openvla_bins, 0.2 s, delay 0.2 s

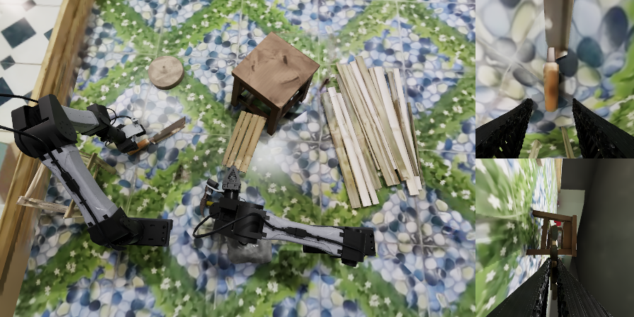R -16 41 864, 7 -96 28, -5 -28 -96, 11. L -472 -70 975, 11 19 98, 56 80 -21, 61. Camera 1005, -2 -22 -97

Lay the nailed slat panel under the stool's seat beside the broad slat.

128 128 128 128 127 128 0 128 128 128 128 128 128 164
